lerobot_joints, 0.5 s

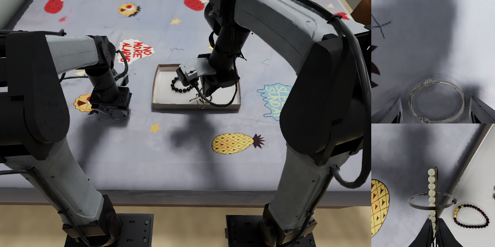R joints 18 113 103 -82 -15 -100, 335 -45 146, -12 23 -97, 89 46 0, 6. L joints 5 110 75 -54 -3 7, 343 240 34, -1 5 -100, -4 -100 -5, 60. Camera -3 10 564, 50 1 -87, 1 -100 0
{"right_j1.pos": 17.9, "right_j2.pos": 113.2, "right_j3.pos": 103.3, "right_j4.pos": -82.3, "right_j5.pos": -15.0, "right_j6.pos": -99.6, "right_grip.pos": 6, "left_j1.pos": 4.7, "left_j2.pos": 110.2, "left_j3.pos": 74.5, "left_j4.pos": -54.2, "left_j5.pos": -3.3, "left_j6.pos": 7.5, "left_grip.pos": 61}

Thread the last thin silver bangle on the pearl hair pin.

{"right_j1.pos": 17.9, "right_j2.pos": 113.2, "right_j3.pos": 103.3, "right_j4.pos": -82.3, "right_j5.pos": -15.0, "right_j6.pos": -99.6, "right_grip.pos": 1, "left_j1.pos": 4.7, "left_j2.pos": 111.0, "left_j3.pos": 74.1, "left_j4.pos": -53.4, "left_j5.pos": -3.2, "left_j6.pos": 7.6, "left_grip.pos": 44}
